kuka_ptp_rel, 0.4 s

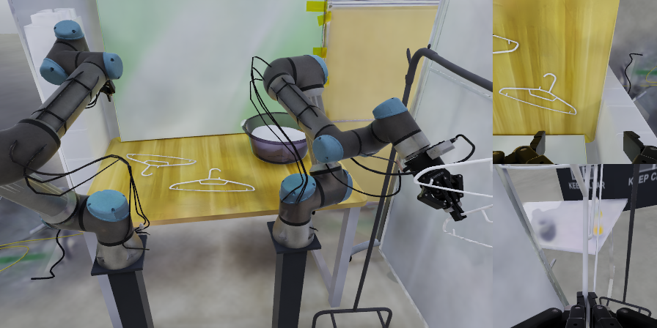R joints -75 -122 136 -154 -81 -172, -360 -585 352, -70 -34 -63, -29 94 -20, 6. L joints 73 -126 112 -103 -81 -16, 377 371 427, 48 2 -88, -2 100 1, 88. Camera -915 14 871, 85 -14 -51, -16 -99 0

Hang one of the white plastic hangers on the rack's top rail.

R: PTP_REL {A1 -0.85, A2 -0.47, A3 -5.59, A4 12.01, A5 1.58, A6 0.35}
R: GRIP(0.4)
